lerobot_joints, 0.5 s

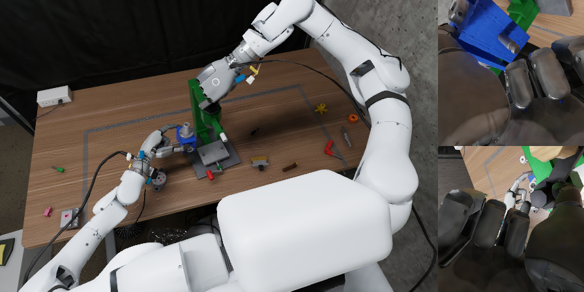R joints 31 -43 -61 -95 -53 78 7, 487 -11 356, 56 10 -82, 19 -98 1, 38, tips -65 -138 233, -61 -187 234, -30 -144 134, -9 -147 131, 10 -154 122. L joints 51 64 39 -107 -13 -15 12, 501 98 154, 8 -88 -47, 99 13 -6, 74, tips -70 127 225, -73 220 225, -30 153 127, -9 155 124, 10 161 115. Camera -82 119 993, 52 -14 -84, -27 -96 0
{"right_j1.pos": 31.0, "right_j2.pos": -43.5, "right_j3.pos": -60.9, "right_j4.pos": -94.5, "right_j5.pos": -52.7, "right_j6.pos": 78.2, "right_j7.pos": 6.9, "right_grip.pos": 40, "right_thumb_x.pos": -64.7, "right_thumb_y.pos": -138.4, "right_thumb_z.pos": 233.4, "right_index_x.pos": -61.3, "right_index_y.pos": -187.4, "right_index_z.pos": 234.1, "right_middle_x.pos": -29.8, "right_middle_y.pos": -144.3, "right_middle_z.pos": 134.0, "right_ring_x.pos": -9.1, "right_ring_y.pos": -147.0, "right_ring_z.pos": 130.5, "right_little_x.pos": 10.1, "right_little_y.pos": -153.5, "right_little_z.pos": 122.3, "left_j1.pos": 51.0, "left_j2.pos": 64.2, "left_j3.pos": 38.7, "left_j4.pos": -106.9, "left_j5.pos": -12.7, "left_j6.pos": -14.8, "left_j7.pos": 12.3, "left_grip.pos": 78, "left_thumb_x.pos": -70.1, "left_thumb_y.pos": 126.8, "left_thumb_z.pos": 225.3, "left_index_x.pos": -73.4, "left_index_y.pos": 219.9, "left_index_z.pos": 225.0, "left_middle_x.pos": -29.9, "left_middle_y.pos": 153.3, "left_middle_z.pos": 127.3, "left_ring_x.pos": -9.1, "left_ring_y.pos": 155.0, "left_ring_z.pos": 123.7, "left_little_x.pos": 10.2, "left_little_y.pos": 161.0, "left_little_z.pos": 115.4}

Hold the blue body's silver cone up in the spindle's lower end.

{"right_j1.pos": 31.0, "right_j2.pos": -43.5, "right_j3.pos": -60.9, "right_j4.pos": -94.5, "right_j5.pos": -52.7, "right_j6.pos": 78.2, "right_j7.pos": 6.9, "right_grip.pos": 43, "right_thumb_x.pos": -64.6, "right_thumb_y.pos": -138.6, "right_thumb_z.pos": 233.4, "right_index_x.pos": -61.2, "right_index_y.pos": -187.0, "right_index_z.pos": 234.0, "right_middle_x.pos": -29.8, "right_middle_y.pos": -144.3, "right_middle_z.pos": 134.0, "right_ring_x.pos": -9.1, "right_ring_y.pos": -147.0, "right_ring_z.pos": 130.5, "right_little_x.pos": 10.1, "right_little_y.pos": -153.5, "right_little_z.pos": 122.3, "left_j1.pos": 49.5, "left_j2.pos": 51.7, "left_j3.pos": 43.6, "left_j4.pos": -100.6, "left_j5.pos": -5.7, "left_j6.pos": -22.2, "left_j7.pos": 14.6, "left_grip.pos": 34, "left_thumb_x.pos": -70.1, "left_thumb_y.pos": 126.6, "left_thumb_z.pos": 225.2, "left_index_x.pos": -73.3, "left_index_y.pos": 219.7, "left_index_z.pos": 225.1, "left_middle_x.pos": -29.9, "left_middle_y.pos": 153.3, "left_middle_z.pos": 127.2, "left_ring_x.pos": -9.1, "left_ring_y.pos": 155.0, "left_ring_z.pos": 123.7, "left_little_x.pos": 10.2, "left_little_y.pos": 161.0, "left_little_z.pos": 115.4}
